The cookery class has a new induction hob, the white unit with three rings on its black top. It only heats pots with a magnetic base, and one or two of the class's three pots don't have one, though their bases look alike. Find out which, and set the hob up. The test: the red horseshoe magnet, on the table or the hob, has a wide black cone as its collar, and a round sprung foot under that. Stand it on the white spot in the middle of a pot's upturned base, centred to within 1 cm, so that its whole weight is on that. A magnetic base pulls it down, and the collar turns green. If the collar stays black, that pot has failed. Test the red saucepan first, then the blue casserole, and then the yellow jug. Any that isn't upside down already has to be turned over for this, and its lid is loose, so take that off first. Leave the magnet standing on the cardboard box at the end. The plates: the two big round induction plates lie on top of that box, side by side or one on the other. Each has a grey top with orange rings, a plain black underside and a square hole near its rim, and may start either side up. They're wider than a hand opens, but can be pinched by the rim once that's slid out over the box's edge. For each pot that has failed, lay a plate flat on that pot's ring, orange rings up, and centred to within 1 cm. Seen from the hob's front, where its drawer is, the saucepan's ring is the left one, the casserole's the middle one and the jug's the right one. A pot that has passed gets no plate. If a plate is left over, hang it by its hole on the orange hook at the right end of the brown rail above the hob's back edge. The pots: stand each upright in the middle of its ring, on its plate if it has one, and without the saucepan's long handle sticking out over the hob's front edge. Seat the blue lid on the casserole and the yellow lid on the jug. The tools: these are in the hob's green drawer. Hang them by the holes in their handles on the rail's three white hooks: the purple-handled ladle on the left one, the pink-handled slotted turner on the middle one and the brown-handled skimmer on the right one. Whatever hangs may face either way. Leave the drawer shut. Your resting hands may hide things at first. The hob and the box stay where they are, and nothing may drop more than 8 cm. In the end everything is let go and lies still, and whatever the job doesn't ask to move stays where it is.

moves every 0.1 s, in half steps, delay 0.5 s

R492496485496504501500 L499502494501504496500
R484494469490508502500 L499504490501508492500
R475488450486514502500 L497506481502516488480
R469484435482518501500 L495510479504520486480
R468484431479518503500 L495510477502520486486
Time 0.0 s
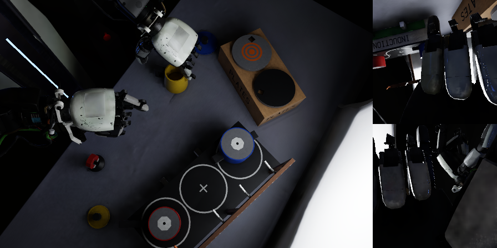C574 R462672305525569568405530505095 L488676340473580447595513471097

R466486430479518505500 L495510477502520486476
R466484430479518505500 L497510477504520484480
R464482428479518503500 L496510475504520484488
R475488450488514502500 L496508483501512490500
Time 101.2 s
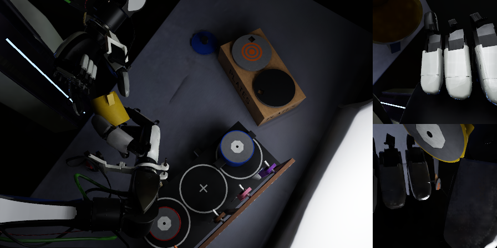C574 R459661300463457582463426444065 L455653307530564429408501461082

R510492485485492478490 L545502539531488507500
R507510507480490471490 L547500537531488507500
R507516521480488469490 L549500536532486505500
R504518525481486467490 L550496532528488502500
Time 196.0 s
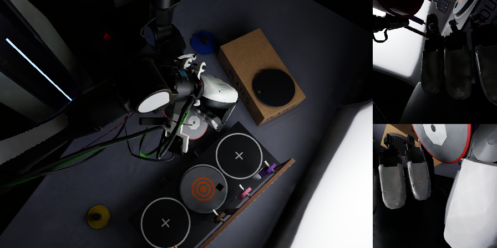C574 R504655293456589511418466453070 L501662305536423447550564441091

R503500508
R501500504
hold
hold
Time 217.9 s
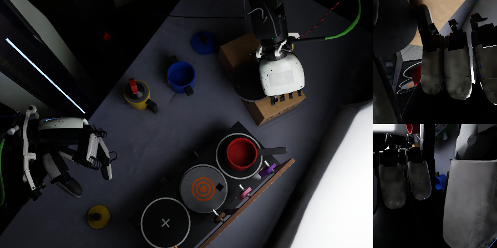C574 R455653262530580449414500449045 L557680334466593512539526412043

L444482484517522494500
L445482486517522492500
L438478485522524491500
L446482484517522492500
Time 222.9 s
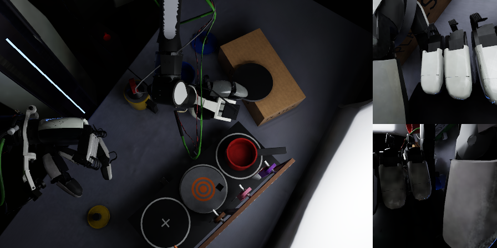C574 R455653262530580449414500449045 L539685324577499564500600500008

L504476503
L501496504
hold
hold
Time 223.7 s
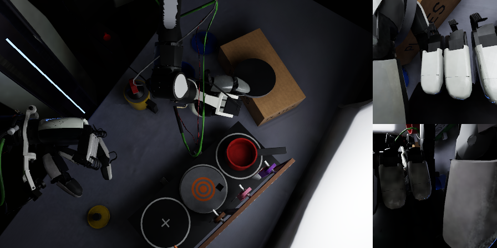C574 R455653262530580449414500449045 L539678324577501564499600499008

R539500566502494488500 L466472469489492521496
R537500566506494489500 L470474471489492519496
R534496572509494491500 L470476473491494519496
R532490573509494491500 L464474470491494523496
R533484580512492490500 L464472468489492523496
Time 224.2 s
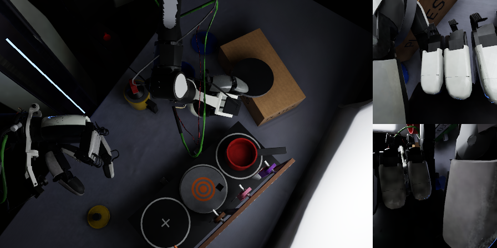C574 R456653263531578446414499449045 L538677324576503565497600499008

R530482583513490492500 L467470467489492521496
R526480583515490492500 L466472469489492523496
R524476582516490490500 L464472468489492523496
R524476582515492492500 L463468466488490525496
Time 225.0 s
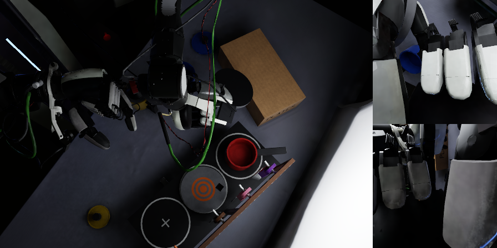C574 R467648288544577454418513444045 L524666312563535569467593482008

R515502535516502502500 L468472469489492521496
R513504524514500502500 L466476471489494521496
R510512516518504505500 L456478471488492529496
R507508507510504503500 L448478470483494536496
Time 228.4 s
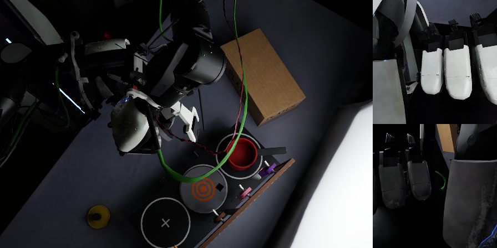C574 R478651305545586475419528448045 L487652291498586551418528450008

R501504494500502502460
R501500496500500500472
R500500498500500500491
R499500496500500500495
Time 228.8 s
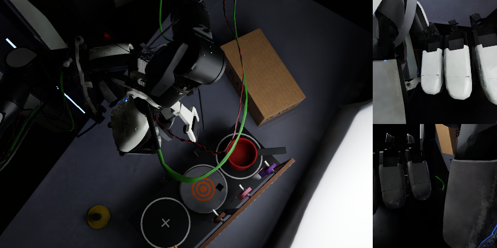C574 R480653304545586475419528448045 L487652291498586551418528450008

R498500498500500500495
R500500498500500500495
hold
hold
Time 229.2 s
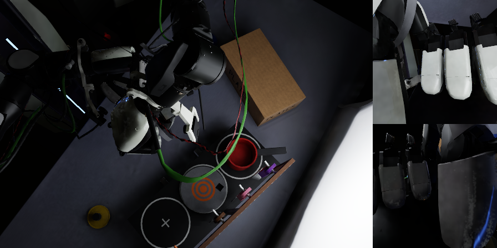C574 R480654303544586475418527449009 L487652291498586551418528450008

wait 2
L498500500500500500532
L498500500500500500532
L500500500500500500522
L502500500500500500514
L500500500500500500509
L500500500500500500506
L500500500500500500505
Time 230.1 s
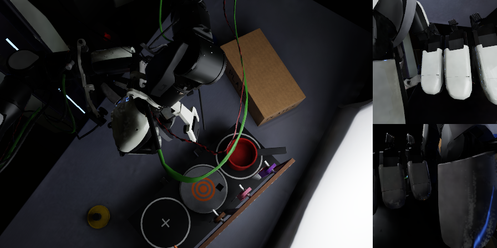C574 R480654303544586475418527449009 L487652291498586551418527449015

L500500500500500500505
hold
L500494498
L501490496
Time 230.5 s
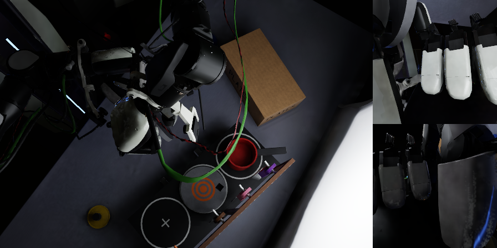C574 R480654303544586475418527449009 L487652291497586551418527449029

L499474492
L498460486
R499502496495500503495 L503440490492500497500
R498504490491498507495 L510430498488498496500
R499504492495498505495 L510452501490500497500
R500504488491498507495 L518458517488498496500
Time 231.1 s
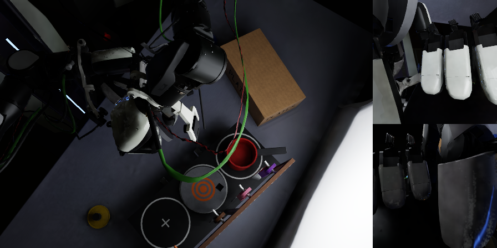C574 R480654303544586475418527449009 L487651291497586551418527449030

R498506484484494512495 L526452532483496493500
R499506482484494512495 L531442535479494493500
R499506478484494514495 L528446541477494495500
R500506476480494515495 L527448547477494495500
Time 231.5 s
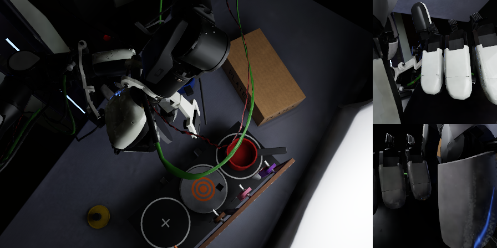C574 R480655302542587473418523448009 L487641290497588548419526448030

R499508478482494515495 L525450548477494495500
R499508478482494515495 L523454552473494492500
R500510474479492517495 L520454558471492492500
R499506478484494514495 L515466549477494495500
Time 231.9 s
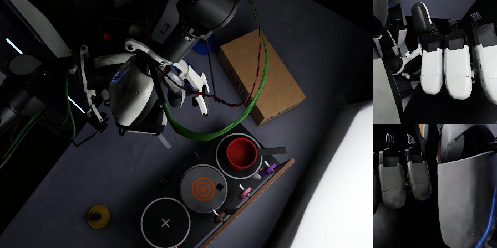C574 R479657300537587466419513443009 L491632294499592538421522443030

R500508472480496515495 L511472550475492494500
R501510468473494518495 L510474558471492494500
R499516465472492522495 L511500560480490499500
R499514465474492522495 L516532557493488503500
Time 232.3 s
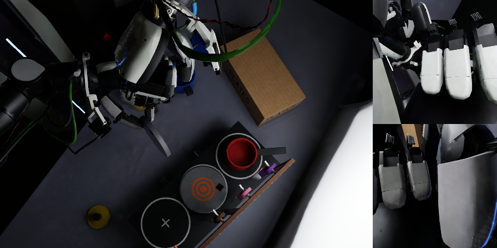C574 R479659295528584454422492438009 L496621304502598520424514436030

R501512468477494519495 L521556548510488503500
R500508470480496515495 L520562539518490505500
R500510474482496515495 L521564533521490505500
R500508476482496515495 L519564535521490507500
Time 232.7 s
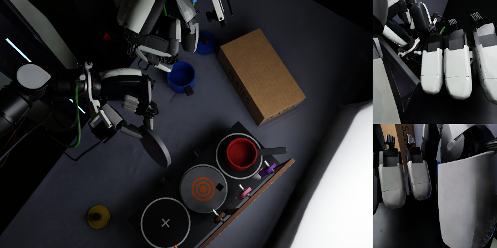C574 R478661290521578441428471437009 L498615314504600503428505431030

R500508476482496515495 L520564541523490507500
R500508476482496515495 L522566544523490505500
R500506484489498508495 L514540528514494504500
R500506484489498508495 L511536532514494504500
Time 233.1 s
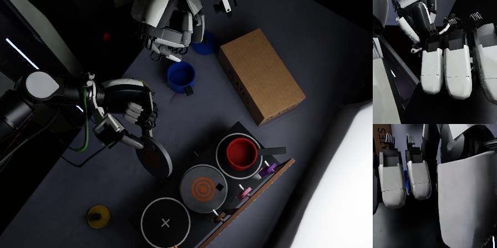C574 R478664285515569430437452439009 L501624323501600509433507426030

R500508484484496512495 L512544540518492505500
R497512477482496515495 L517556551523490505500
R500506486488498510495 L513538534516492502500
R498508488488498510495 L511534536514492502500
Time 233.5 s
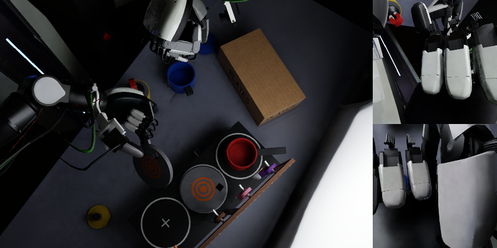C574 R478666280511561422445438444009 L504636330496597523436515424030

R500508486482494513495 L509540546518492505500
R499512482482494515495 L512546556521492505500
R498514475477494519495 L514544557522492503500
R498516469472492522495 L512538552520492503500
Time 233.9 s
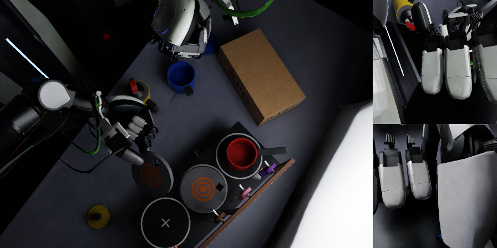C574 R477667276509553416451429450009 L507645337491594534439522424030

R497520467470492524495 L507522533512494502500
R497520467470492524495 L504508515
R495520469470492526495
R495520469470494526495
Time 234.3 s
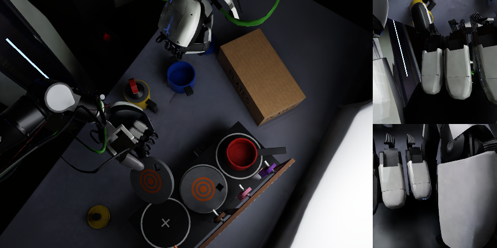C574 R477668273509545411459421456009 L508651344488590542442528424030

R496520469470494524495
R496520471472492524495
R496514483484494516495
R498516488488498510495
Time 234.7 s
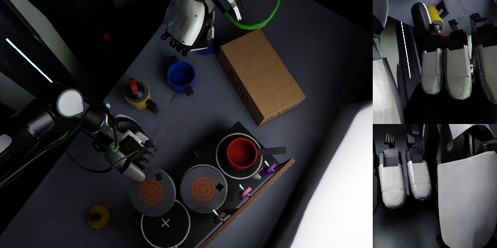C574 R477671266510525404477407473009 L509656351485585550444534424030

R499518492491498509495
R499520494491498507495
R499516496493498507495
R500514498495498505495
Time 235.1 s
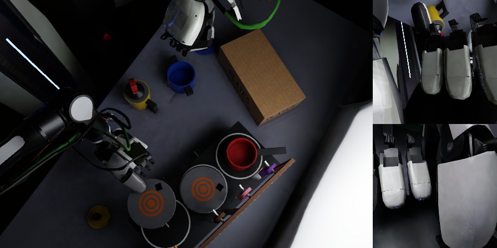C574 R476674261513509401492401490009 L509656351485585550444534424030

R500514500
R502514502
R502516502
R502514502
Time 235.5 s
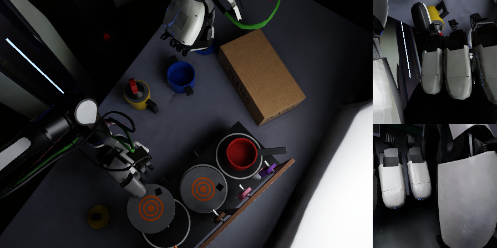C574 R476677258514502401498400498009 L509656351485585550444534424030

R500508502
R499504504
R501502504
hold
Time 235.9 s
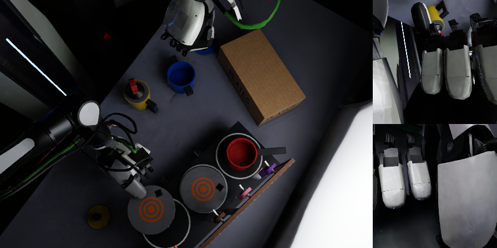C574 R476679257515500401499400500009 L509656351485585550444534424030

hold
hold
hold
hold
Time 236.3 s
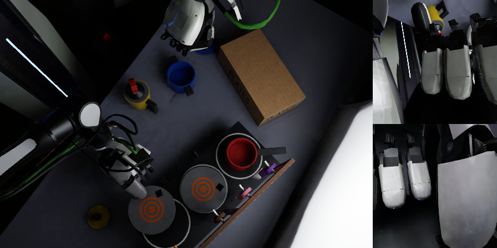C574 R476681257515500401500400499009 L509656351485585550444534424030

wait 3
R498510502
R497518506
R497522506
R499522504
R502512502500500502533
R502504500500500502533
R500502502500500500524
R500502500500500500515
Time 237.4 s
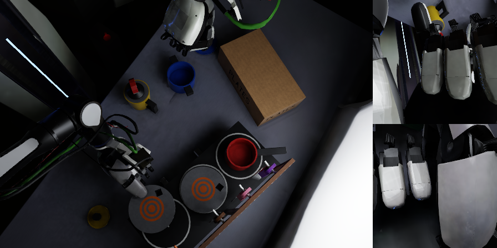C574 R476682258514500401499400499009 L509656351485585550444534424030

R500502502500498500510
R498500500500500500507
R498500500500500502506
R498500500500500502505
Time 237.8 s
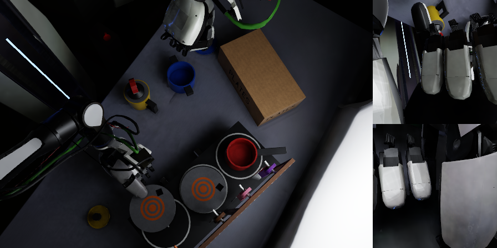C574 R476685258515500401500400500024 L509656351485585550444534424030

R498502500500500500505
R493502507500500500515
R488500514500500500515
R480496525504500501522
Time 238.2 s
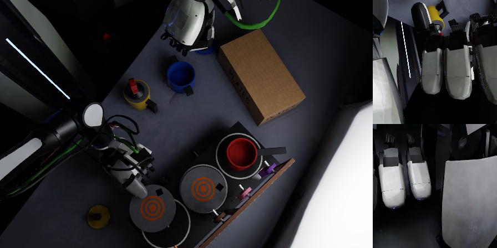C574 R476685258515500401499400500031 L509656351485585550444534424030

R473494534508498501519
R476480527516498498524
R480468515523500495520
R487450494528502490516
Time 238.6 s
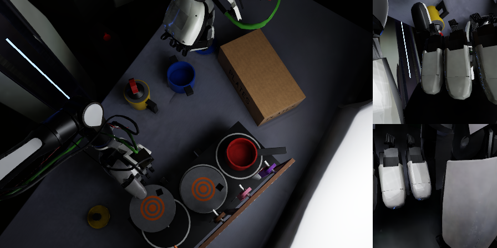C574 R476685258514500401499400500035 L509656351485585550444534424030

R491444480532504489510
R491450476527506492507
R491458476522506491506
R502476476511504494505
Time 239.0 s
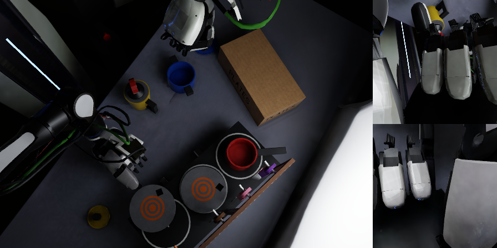C574 R471684265515508401500400492056 L509656351485585550444534424030

R512490471
R523496465
R530498462
R519498468
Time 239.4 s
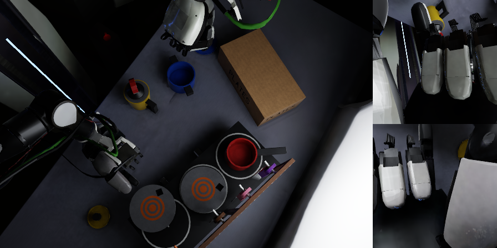C574 R470675263515526404494404473065 L509656351485585550444534424030

R516498472
R516500476
R518498476
R515498480
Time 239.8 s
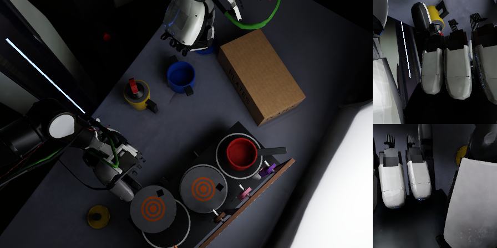C574 R473673259515529405493405470066 L509656351485585550444534424030

R510498485
R508500489
R507498491
R507498491
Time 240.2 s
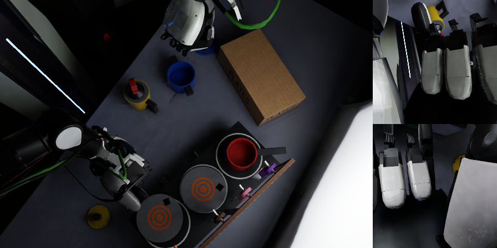C574 R476673255515529405492405470066 L509656351485585550444534424030

R503496496
R498494500
R495492503
R493496507
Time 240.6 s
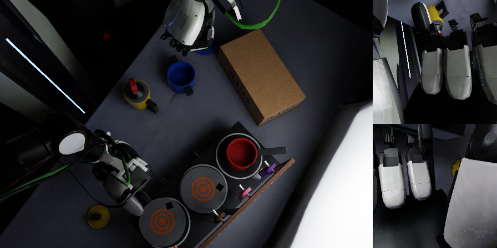C574 R478673253514530405493405469066 L509656351485585550444534424030

R493498507
R496500501
hold
hold
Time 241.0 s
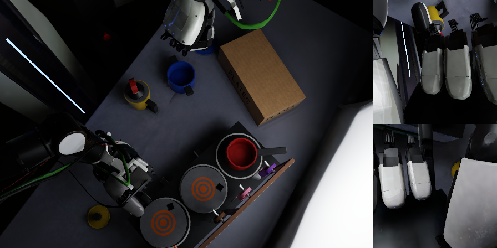C574 R478672252514529405492405470066 L509656351485585550444534424030

hold
R496496499 L501502490501498494500
R496494501 L503504482501498490500
R491486505 L502506460503498478511
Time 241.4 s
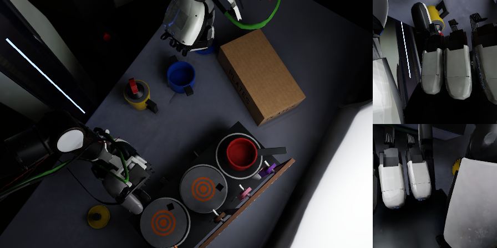C574 R477672254514529405492405470066 L509656351485585550444534424030

R486476510504502501500 L501508441502496470511
R477474505510508501500 L493506424497500465517
R470474500514512502500 L486504419493504467515
R475480494510510501500 L485502439494504475512
R473484488512514502500 L479500440491508478516
R468490485518518503500 L471500435489508478514
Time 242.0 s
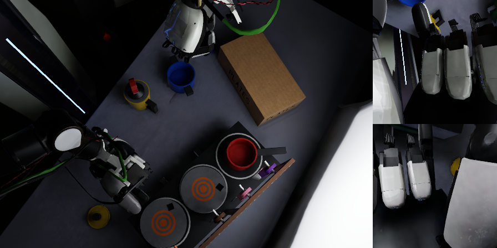C574 R476670254514529405492405470066 L511657347491586551451541423033

R468490485520518503500 L469500437489510480511
R468488481518518503511 L459498433485514482509
R468488481518518501511 L453498436482514485507
R468490481518520501509 L449498436482514485506
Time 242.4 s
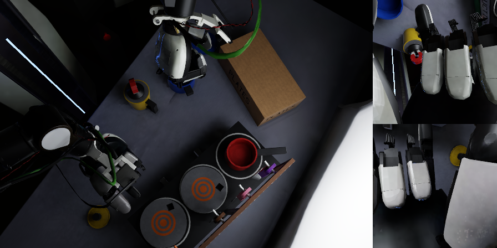C574 R472667255508536407492407464066 L509658335506588548460546421043

R466490481518520503514 L442496441481516489505
R466490481520520503513 L437494444481518491505
R466490481520520503510 L435494448483518493505
R480492483510512501507 L459496466488512496500
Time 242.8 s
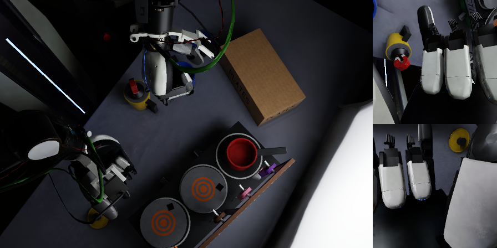C574 R466665253496549413489413452069 L503658322521590539462544419053

R480492483510512501513 L454496471488514498500
R474494486516516502512 L442494469486514500500
R468492483520520501509 L430494465484518500500
R478494485512514500506 L451496473490514499500
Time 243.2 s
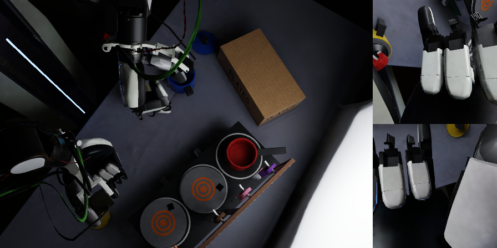C574 R459664251485560421485420442079 L493657312530592526458537417054

R470492481516518502506 L461500476486512500500
R459490480524524504505 L460500470478512501500
R451488475528528504505 L489506478470506500500
R450488470530530504500 L524512487466502495500
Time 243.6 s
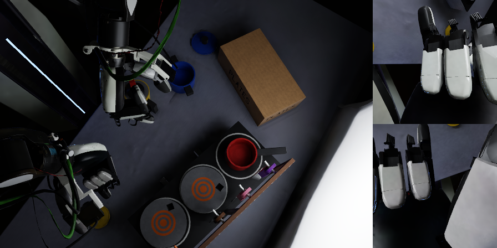C574 R455663249477567429481425436087 L484656305532594515451530418055

R448488470530530504500 L551518512467502491500
R450488470530530504500 L553520524469508489500
R448490472530530504500 L530522543478516497500
R450490472530530504500 L509516548483532489500
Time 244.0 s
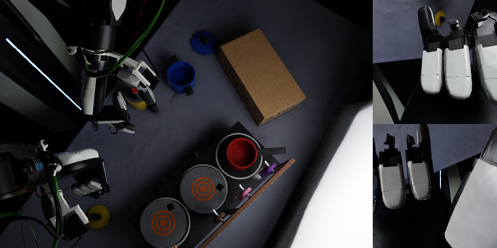C574 R449661247467575442474434429089 L475656299533595499444519419055

R449490474530530504500 L484514556490546488500
R451490475530528504500 L470522568499542496500
R470494483518516503500 L484510540500524498500
R480498487512512500500 L478508539504520503500
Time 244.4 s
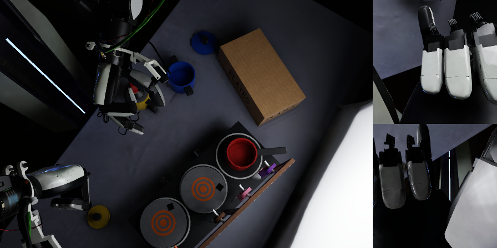C574 R439659242456583465462448424090 L482660301535591479443503418055

R481496491512512502500 L469510548506526503500
R484496496510510501500 L471512546506524503500
R491498495504506501500 L476510541505520505500
L478508537507516505500
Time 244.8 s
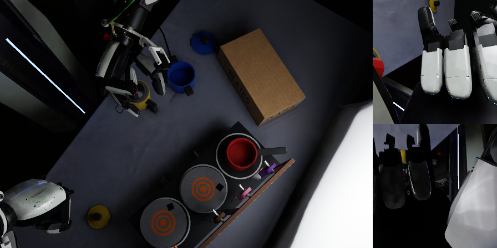C574 R430657238449585490450460423090 L479664312532588466424502435055

L479506535508516503500
L484504528506512503500
L489504521504508503500
L491504517504508503500
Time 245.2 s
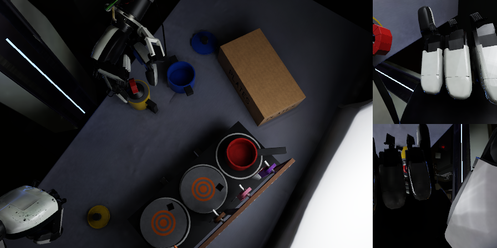C574 R428656237447585498446465424090 L473666320524590464415501447055

L492502515504506503500
L494502513502506500500
L494502513502504500500
L494502511502504502500
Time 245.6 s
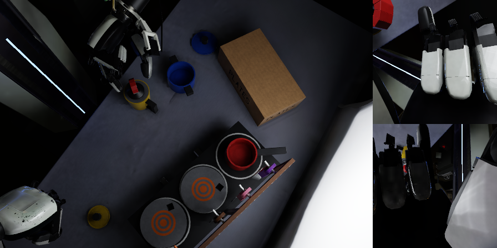C574 R427656237447585499445465424090 L469667325518592465411501455055

L494502511502504502500
L494502511502506500500
L497502508
hold
